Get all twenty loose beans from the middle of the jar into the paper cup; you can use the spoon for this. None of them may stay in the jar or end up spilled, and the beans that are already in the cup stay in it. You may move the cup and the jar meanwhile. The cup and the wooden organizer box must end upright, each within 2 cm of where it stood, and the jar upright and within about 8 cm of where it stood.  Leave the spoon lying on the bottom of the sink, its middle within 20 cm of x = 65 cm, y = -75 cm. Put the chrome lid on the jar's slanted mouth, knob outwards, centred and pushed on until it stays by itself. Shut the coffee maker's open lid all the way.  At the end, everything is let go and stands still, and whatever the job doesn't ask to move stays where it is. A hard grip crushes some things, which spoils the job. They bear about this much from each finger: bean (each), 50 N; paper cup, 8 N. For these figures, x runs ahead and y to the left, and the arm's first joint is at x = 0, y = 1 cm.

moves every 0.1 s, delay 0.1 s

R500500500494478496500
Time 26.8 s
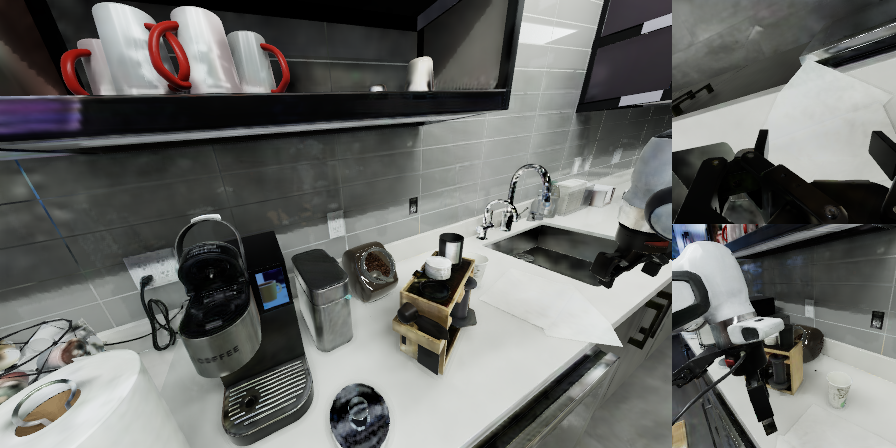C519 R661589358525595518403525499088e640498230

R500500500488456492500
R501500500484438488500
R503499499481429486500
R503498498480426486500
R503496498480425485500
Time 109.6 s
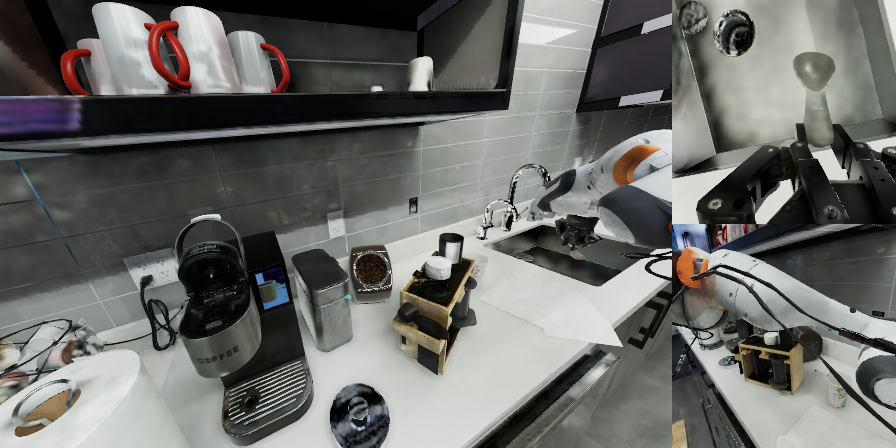C519 R715610438523593528514526404028e631526326

R511511506500502494490
R510509506500502495490
R510508506501502495490
R510508506501502495490
R509508506501502496490
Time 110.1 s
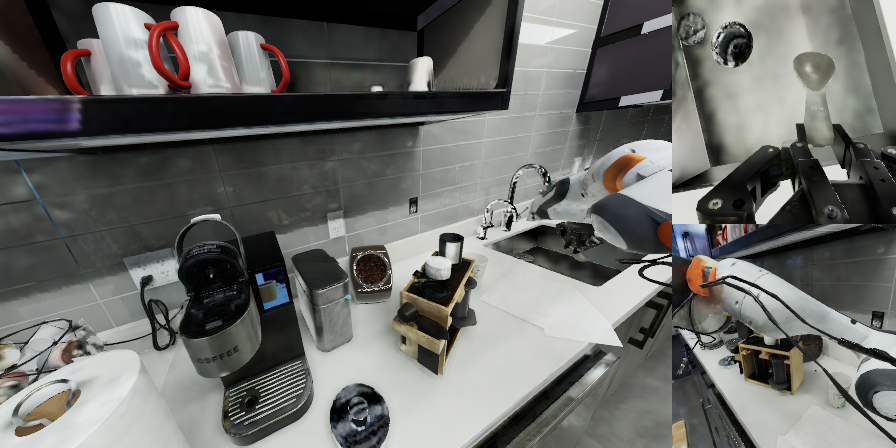C519 R718614438528592528515525404028e631528327

R507506506500502497490
R505504506500502498490
R504502506
R504500507
R504500507
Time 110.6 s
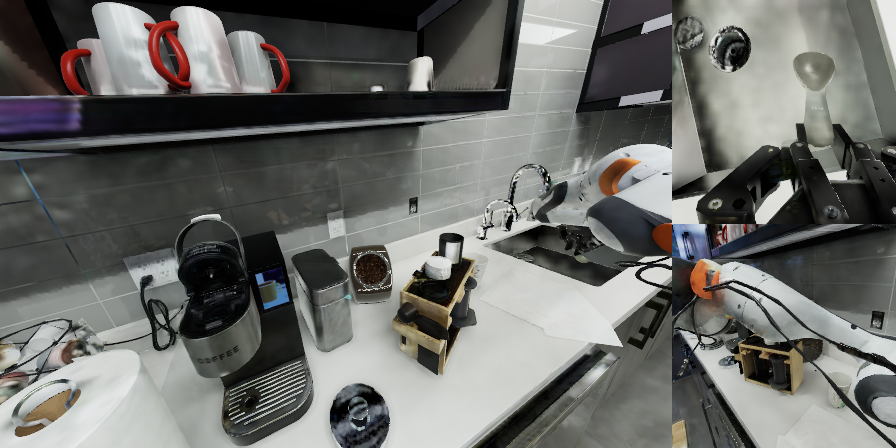C519 R719615438529591528515525404028e630530328

R503500507
R501501507
R500501506
R499501504
R499500502
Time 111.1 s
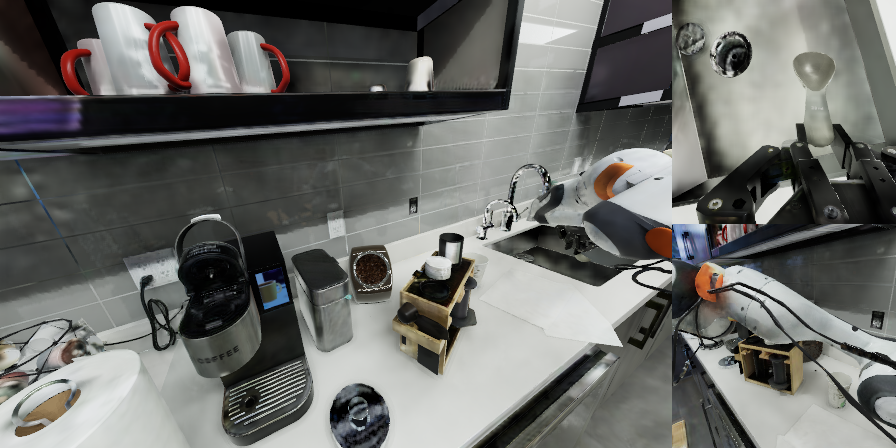C519 R720616439532591528515524404028e630531329

hold
hold
R499500498
R498500498
R498500498
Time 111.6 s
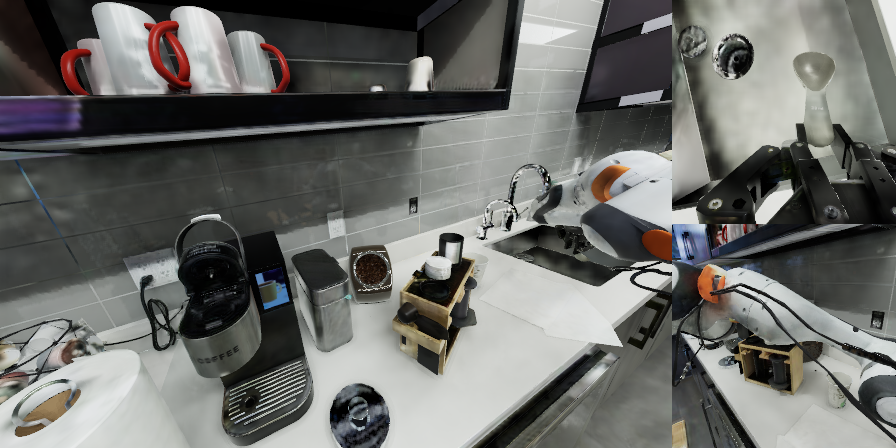C519 R720615440532590528514525404028e630532330

R498500498
R498500498
R498500498
R498500499
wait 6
R504512504
R509526508
R514539513
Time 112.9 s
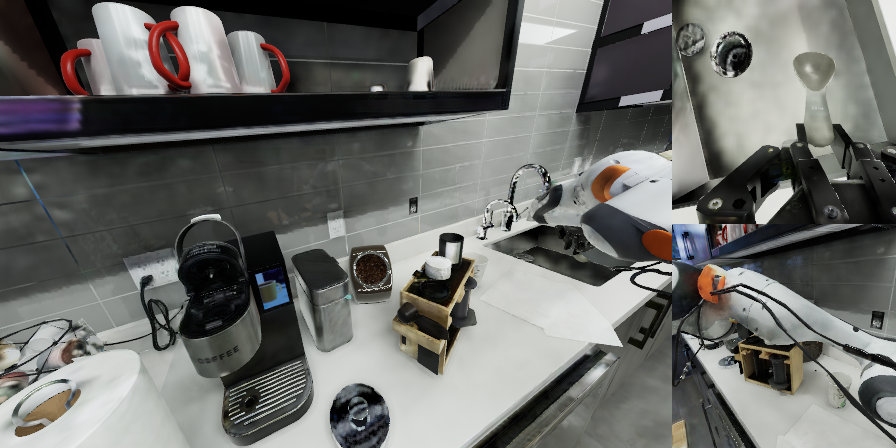C519 R720616440531591528514525404028e630533330

R516536512
R521541516
R523543520501500497490
R524547523502500497490
R521538520502500496490
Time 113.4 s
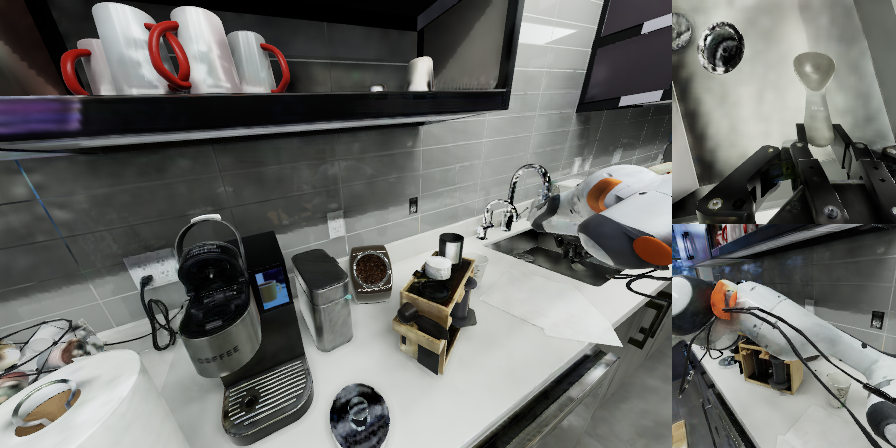C519 R722628442528592526513524404028e634539334

R523541521502500496490
R523543522502500497490e528540513
R524548524503500497490e533545512
R523539520503500497490
R525540518502501496490
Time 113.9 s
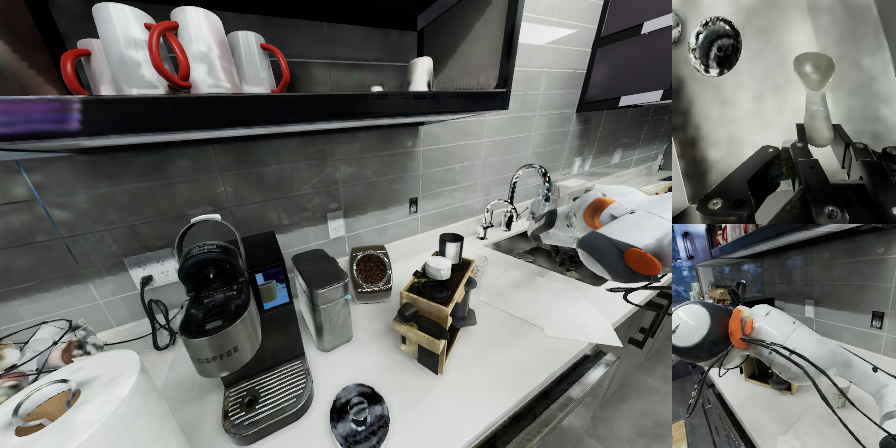C519 R726641446528592527514524404028e641549338

R523538517501501496490
R521538518501501496490
R519537516501502496490
R518533513501502496490
R516530511501502497490
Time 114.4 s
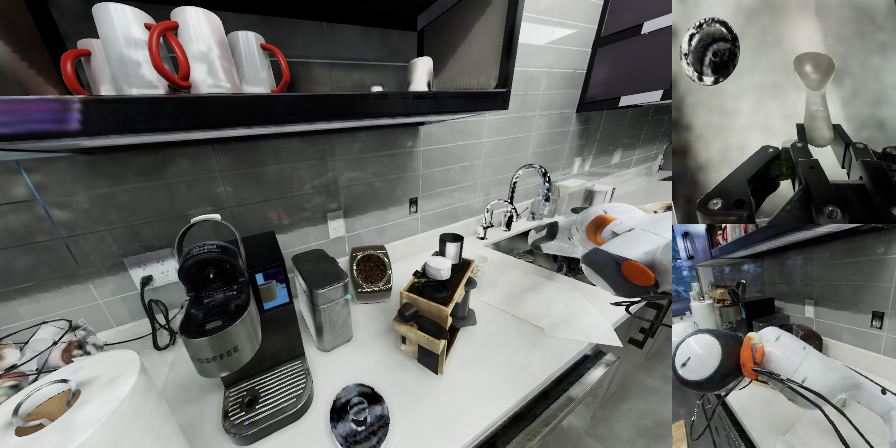C519 R731651451528592528515525404028e647560340

R514526510501501497490
R513523509501501497490
R512522507
R512522506
R511522505
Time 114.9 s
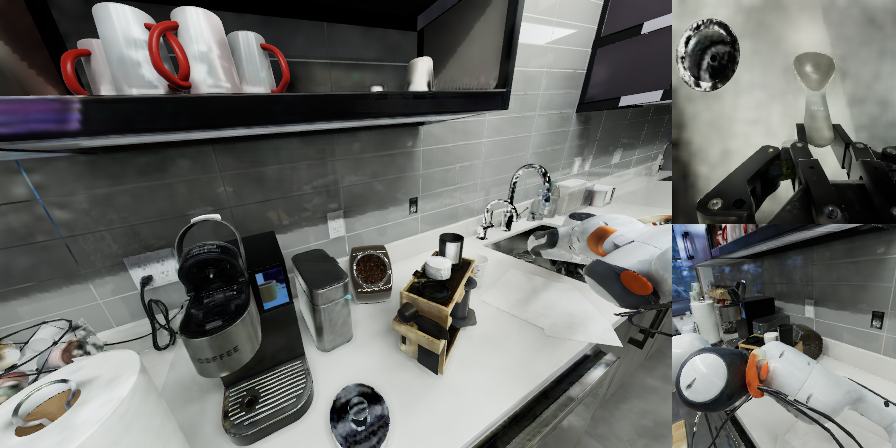C519 R733656453529591529515525404028e651566340

R511522504
R510520503
R508517502
R507515501
R506514500
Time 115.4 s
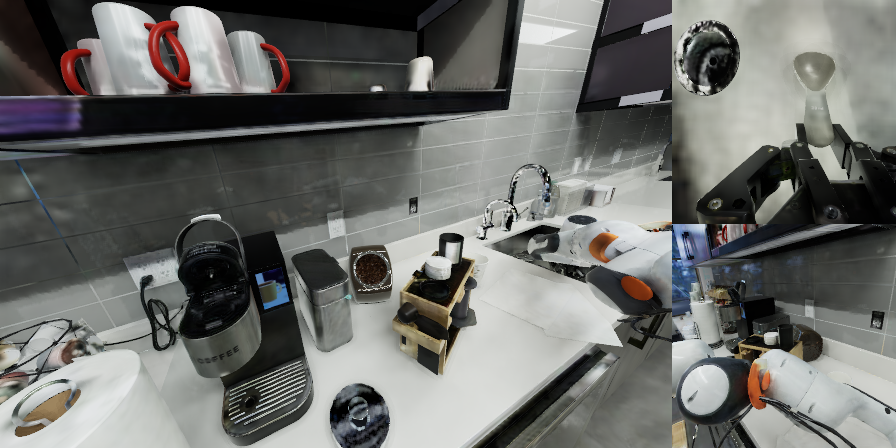C519 R734658454530591529515526405028e653570340

R506513500
R506514499
R506513499
R504509500
R503504501
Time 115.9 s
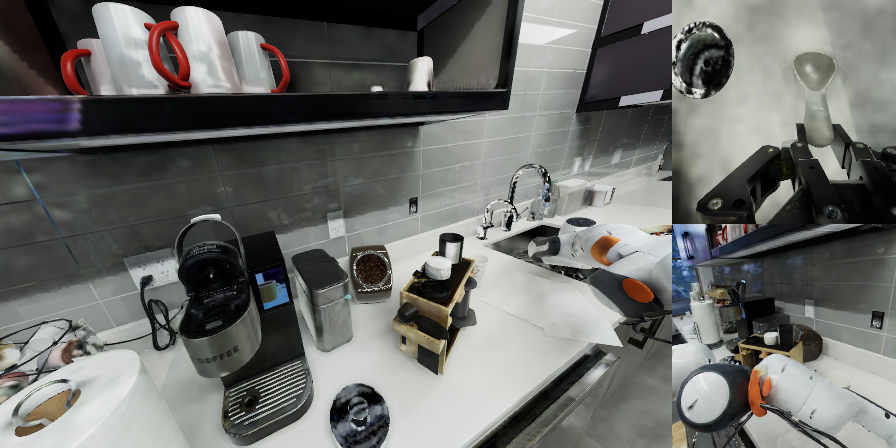C519 R735661454531591528514525404028e654572340

R501500502
hold
hold
hold
R499499500500500500521
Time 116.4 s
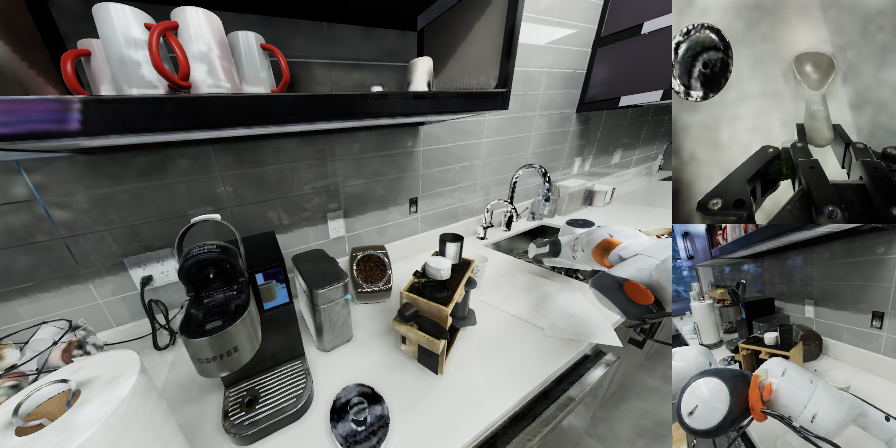C519 R736662454531591528514525404028e655573340

R500499500500500500521
R500499499500500500521
R500499499500500500513
R500500499
hold
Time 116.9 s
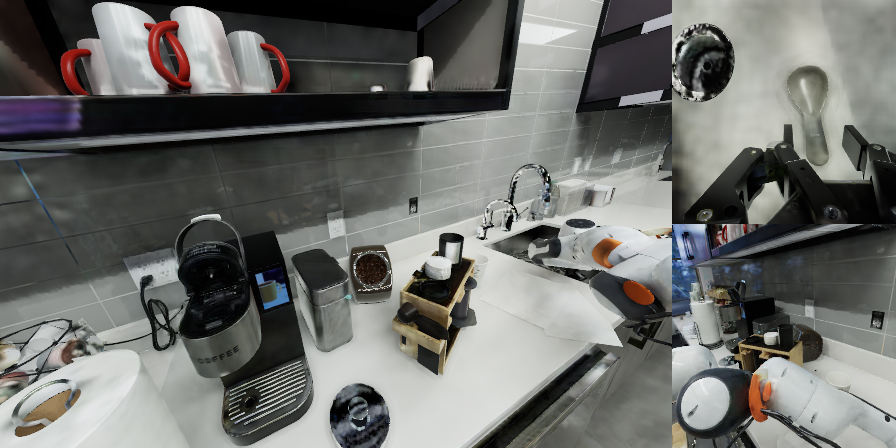C519 R736662455531591529514525404049e655573340

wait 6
R492480492
R485461485
R477442478
R470429471
R466424465
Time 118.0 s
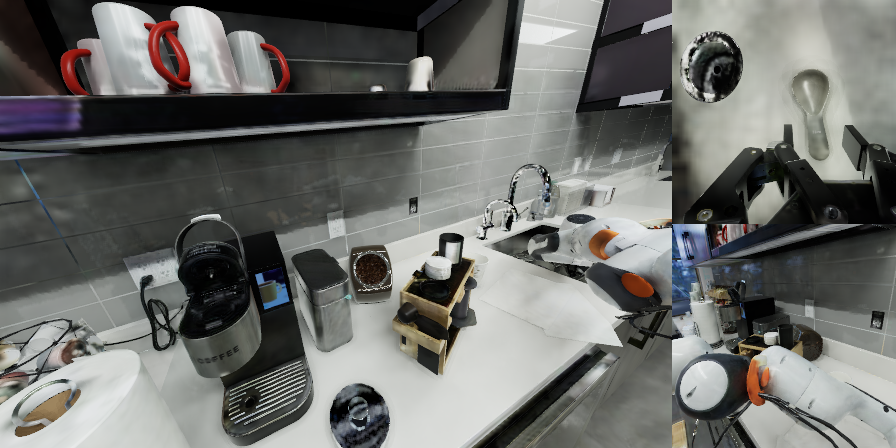C519 R734653454533590530514527405049e651566340

R472445466498500503500
R473448463498500503500e470430479
R475449461497500502500e474432474
R475440460
R471432460
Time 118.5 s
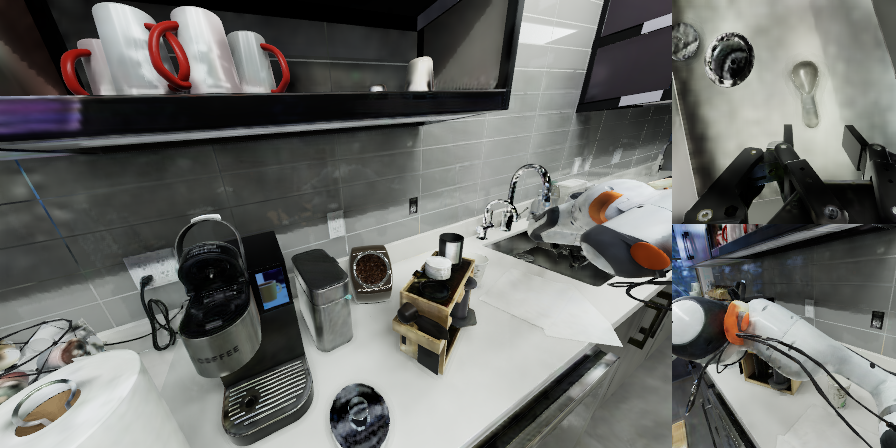C519 R726632448533590529515525405049e640544336

R469428460500501503500
R474448466499502504500
R481470471499502504500
R490489477498502504500
R497498482498503503500
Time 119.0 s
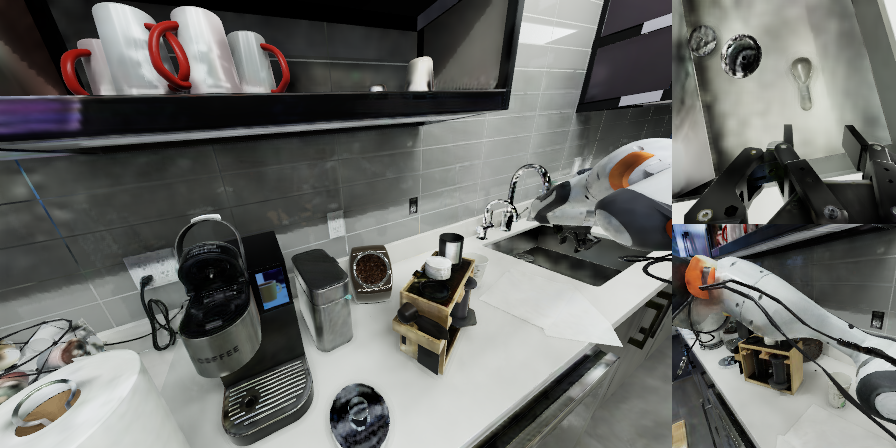C519 R718613441533589530517526405049e633528327

R500498486498502502500
R500496489
R498493492
R497493494
R497494497
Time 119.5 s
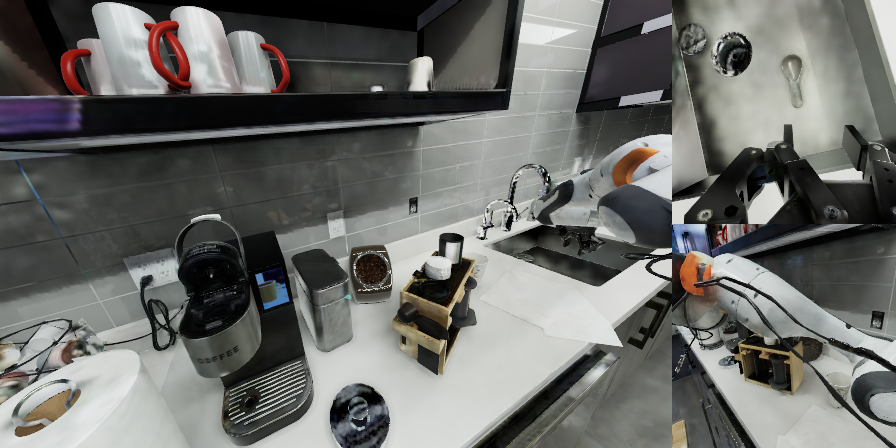C519 R718613437532590528515525404049e632526326

R498497498
hold
hold
R501502501
R501501502
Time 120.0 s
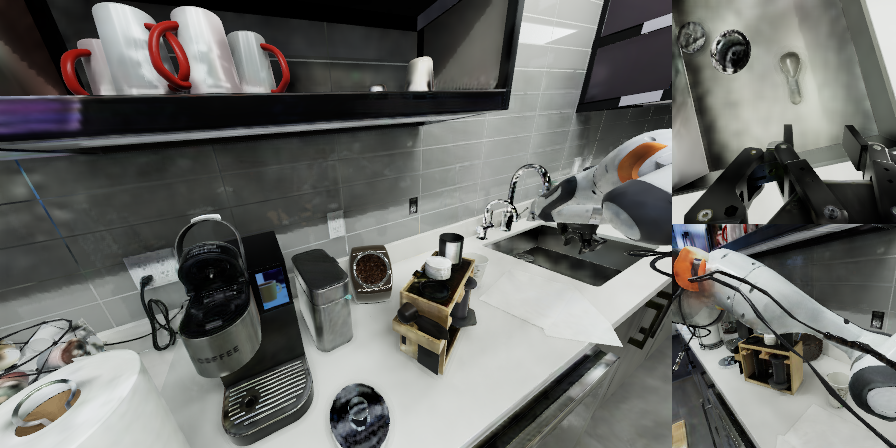C519 R718612436531591528514525404049e632524324

R501501502
R501501502
R501501502
R501501502
R501501502
R501501502
R501501502
R501501502
R501501502
R501501502
R501501502
R489495495499497500519
R477489488497493501519
R466483480496490502517
R469483478496491503508
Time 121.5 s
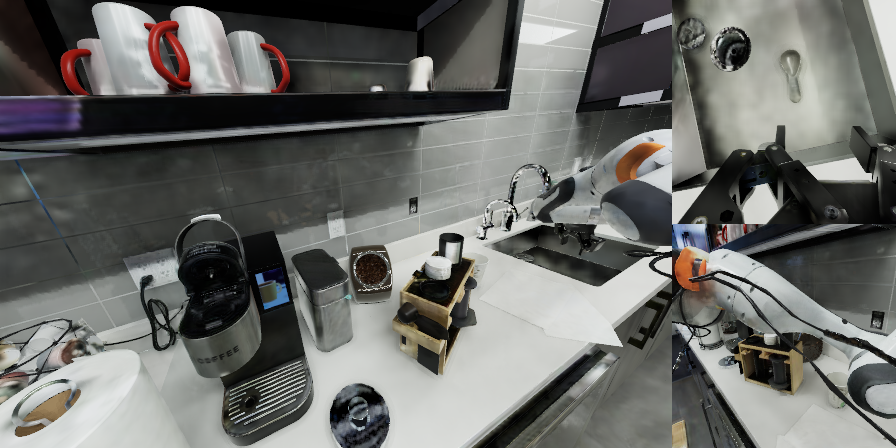C519 R715611436532591528517523404064e631523324

R465480471496490504500
R463479466495489505500
R459479462494487506500
R464483466495489506500e504463459
R462483466496489506500e508463456
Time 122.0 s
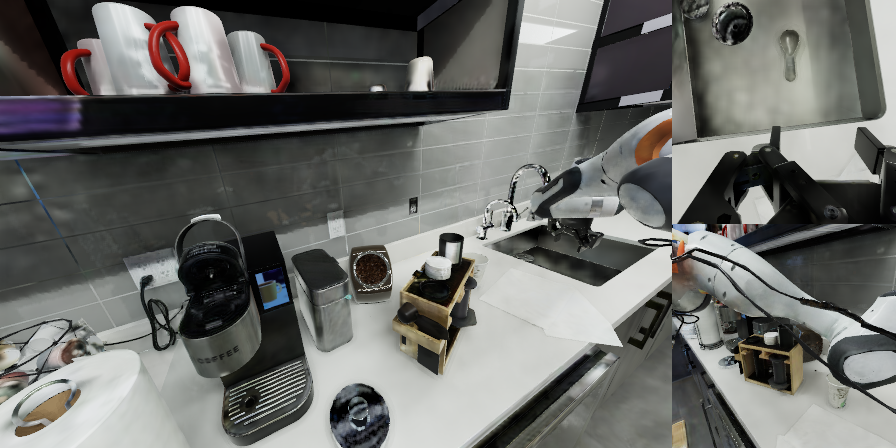C519 R704605431529592526528518406068e627516316

R461482464495488506500
R456481463495488507500
R463484468496490507500
R462484467496490507500
R462484465495489507500
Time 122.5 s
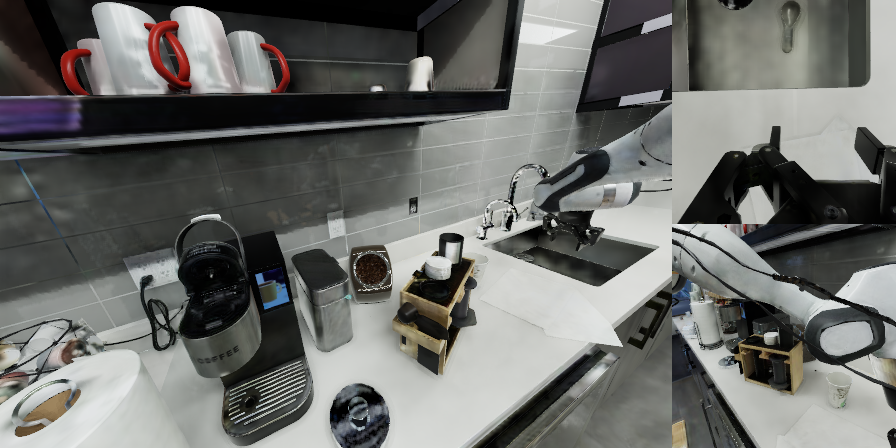C519 R693599423524594524539513409068e628506304

R458482463495488507500
R464485469496491507500
R462485468497491508500
R461485467496491507500
R457484464495490507500
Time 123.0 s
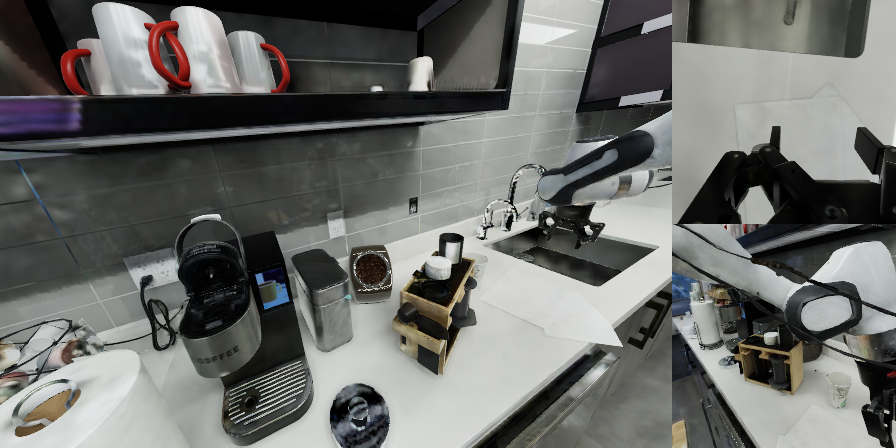C519 R682593415520596520550508414068e633500293

R463487470497492507500
R462487469497492508500
R461487467497492508500
R456486465496491508500
R461488471497493507500
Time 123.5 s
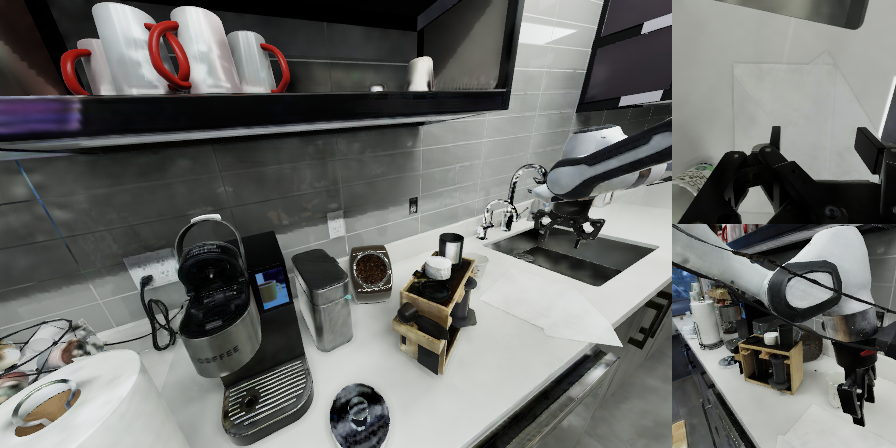C519 R670588407516597517559504419068e642496281

R460487470497493507500
R460488468497493507500
R457487465496493506500
R465490470497494506500e521500472
R464490470497494505500e520500472
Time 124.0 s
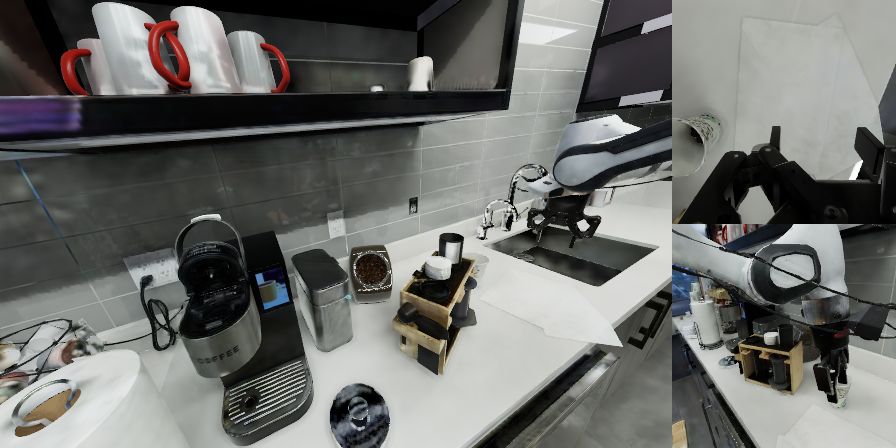C519 R657583399511598514566503425068e650495273

R465490468497494505500
R462490465497494504500
R470492470497495504500
R470492469498496504500
R469492467497496503500
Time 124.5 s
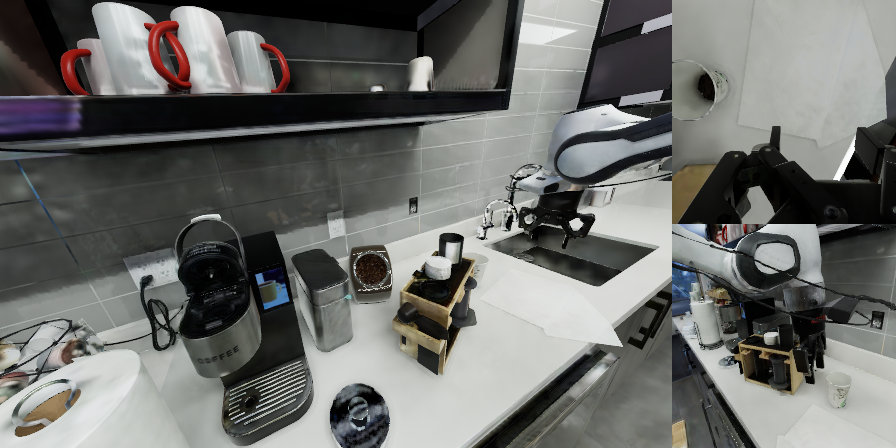C519 R644579391508599512571502430068e654495266

R464492464497495503500
R470494469497496503500
R469494469498496503500
R467494468498497503500
R462494465497496503500
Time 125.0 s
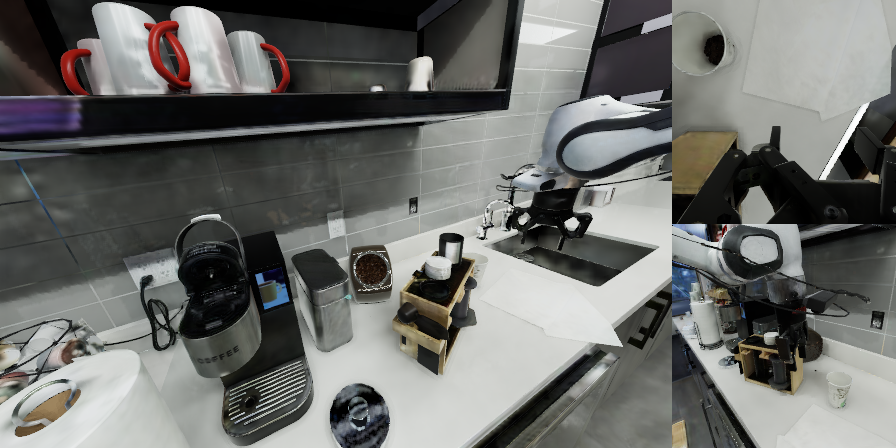C519 R632575383506599510575502434068e657495261

R469496470497497503500
R468496469497497503500
R466496468497498503500
R461496465497498503500
R467497470498498503500
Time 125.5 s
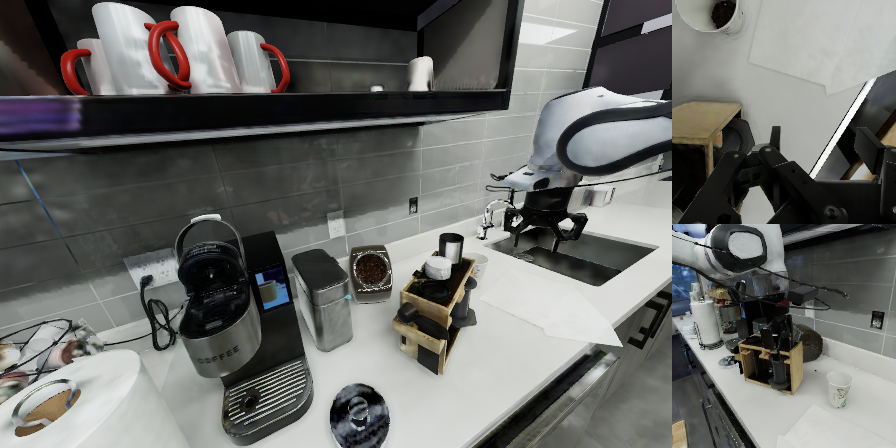C519 R621573375506599508578501437068e659495258

R465498469497498504500
R464498467497498504500
R460497464497499504500
R466498468497499504500
R464498467496499504500
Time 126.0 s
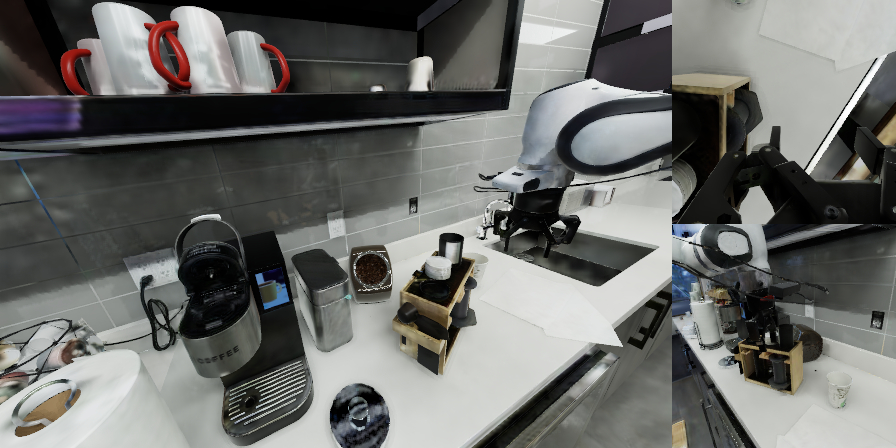C519 R608570368507599509579500439068e660496256

R463499466496499505500
R458499463496500505500
R466500468496500504500
R466499467496500504500
R465499466496500504500
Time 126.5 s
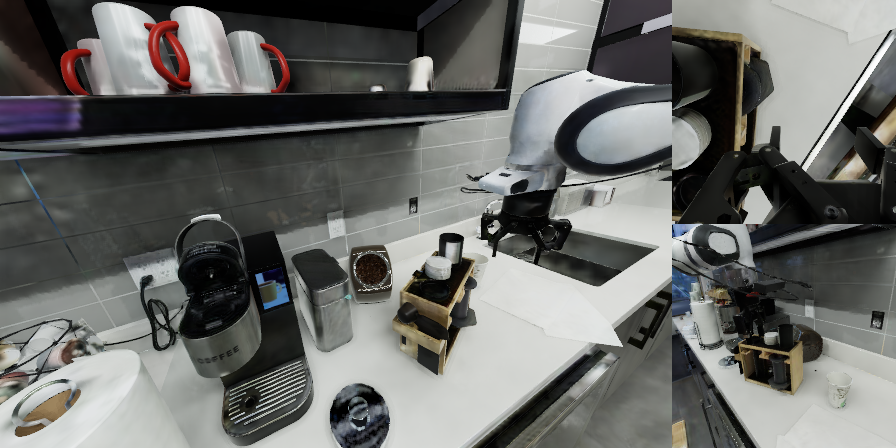C519 R596569360506599509580501440068e660496255

R460498463495499504500
R468499468495499504500
R467499467495500504500
R466498467496500503500
R461497465496500503500
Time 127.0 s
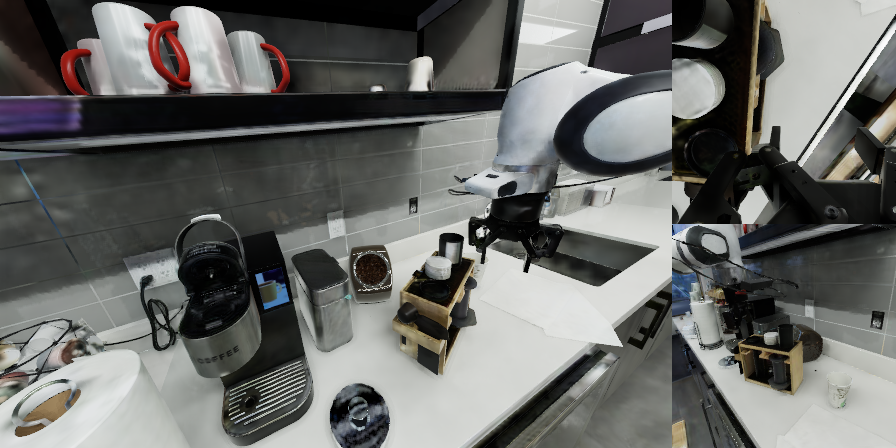C519 R584567351505600508581501441068e659496255

R468498470496500503500
R466498470495500503500
R465498470495500502500
R460497468494500502500
R466497474495500501500
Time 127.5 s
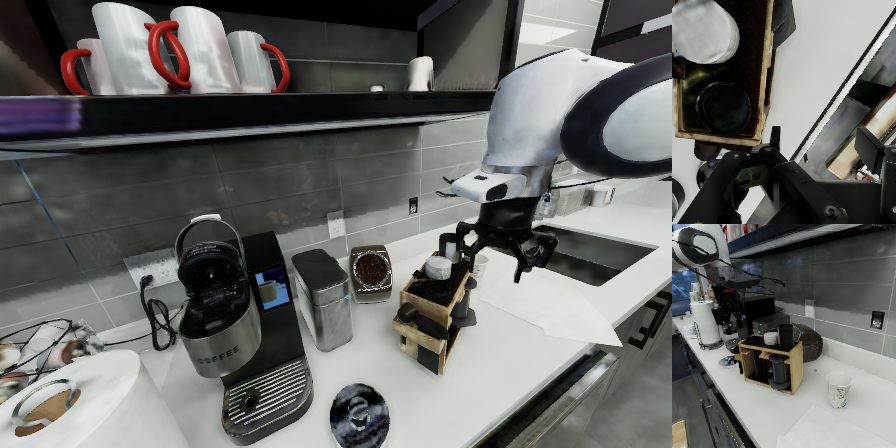C519 R572566342503600509582503442068e658495255

R464499476495500501500
R461502476494500501500
R456503474494500501500
R464503479494500501500
R462507481495500501500
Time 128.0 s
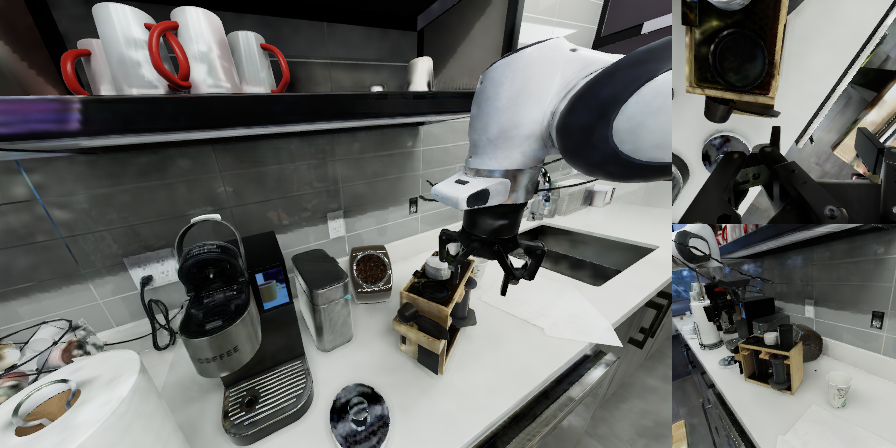C519 R559565334502600508583502444068e654494257

R459510483495500501500
R454513482495500502500
R449519484495499502500
R447523486495499502500
R448526489496499502500
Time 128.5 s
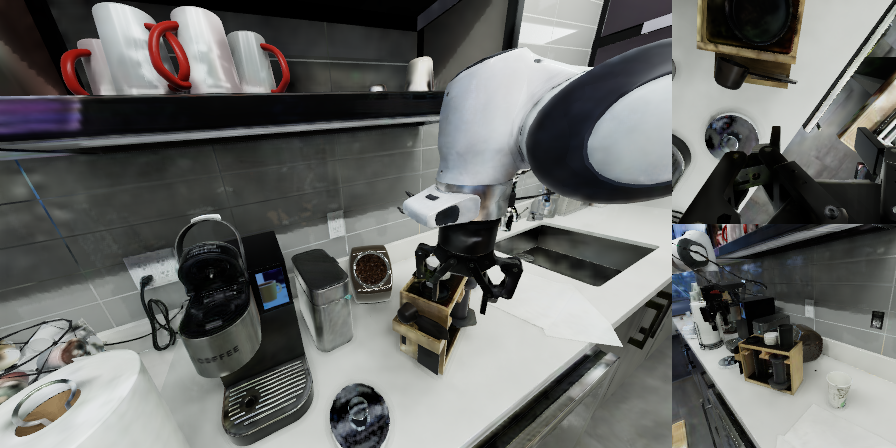C519 R547569327503600506584501445068e646493260

R449529492496500502500
R450531494496500503500
R453531495495500503500
R454532496495500503500
R454533496496500502500
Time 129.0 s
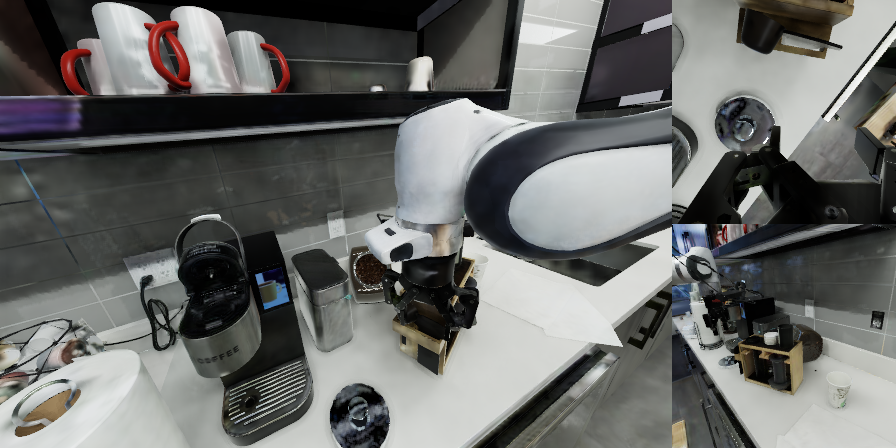C519 R532579325503600505585500447068e634493265

R454532496496500502500
R453533495496500502500
R453533495496500502500
R456531496496500502500
R465524497496500502500
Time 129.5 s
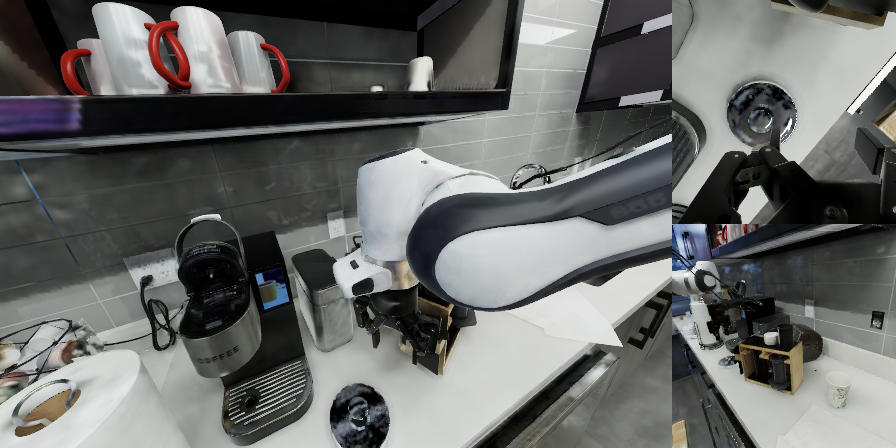C519 R518590323502600504586500449068e622495270

R469521498496500502500
R473517498497501503500
R474515497497501503500
R477514496497501503500
R479513496497501502500
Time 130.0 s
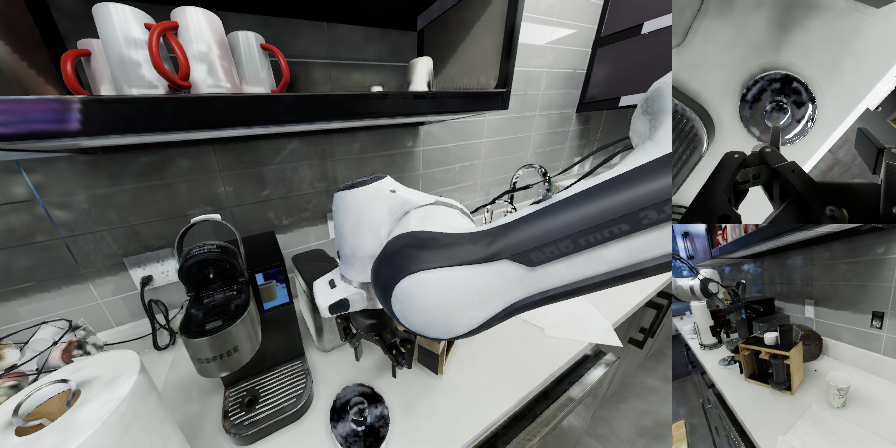C519 R510597323502600503587500450068e613497273

R481512496497501502500
R482511496497501502500
R483511497497501502500
R484510497496502502500
R485510497496502503500
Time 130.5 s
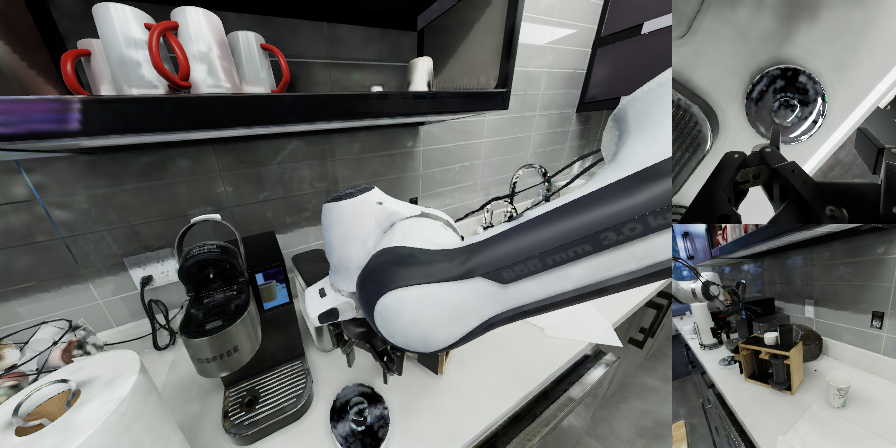C519 R506600323502600503587499451068e610499274

R487508497497502503500
R489506497497501502500
R491504496497501502500
R492504496497501502500
R493504496497501502500
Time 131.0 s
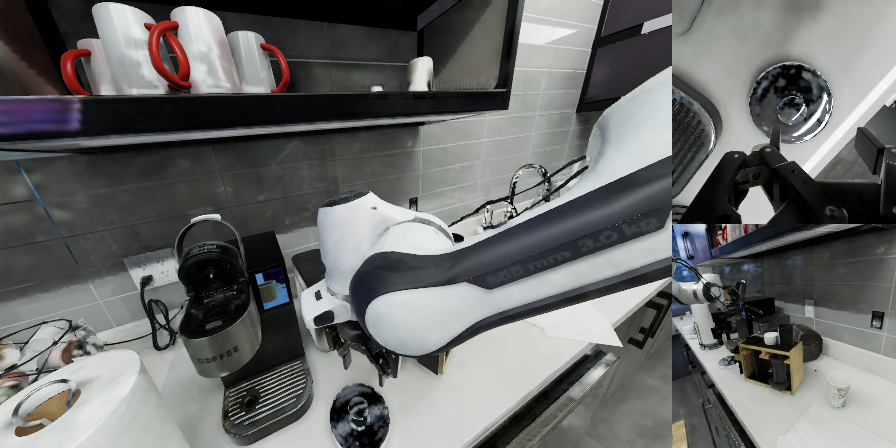C519 R505601323502600503587500451068e608499275

R493504496497501502500
R494504498498501502500
R496503499
R498502501
R499500501
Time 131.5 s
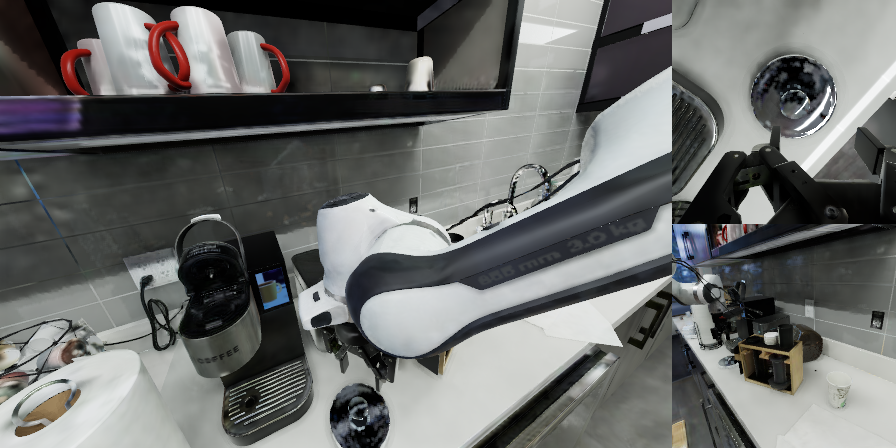C519 R503602322500600500586500450068e607500275

hold
hold
hold
hold
hold
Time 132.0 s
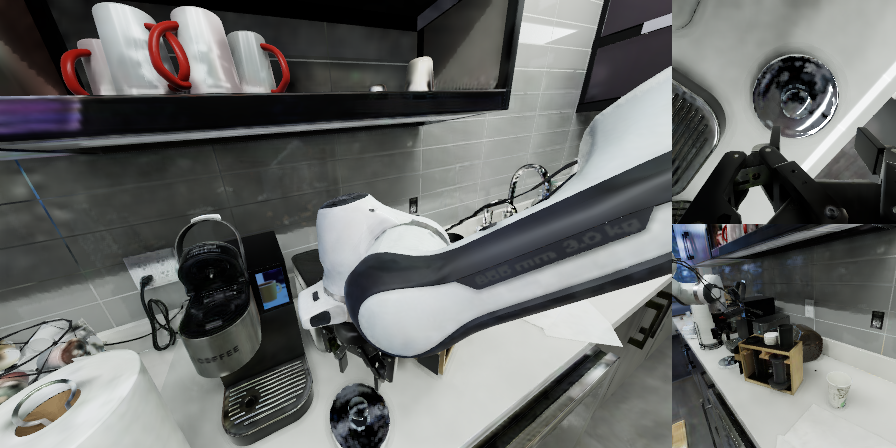C519 R503602322500600500586500449068e607500275

R499515500
R496529500
R496531500
R496540500
R496541500
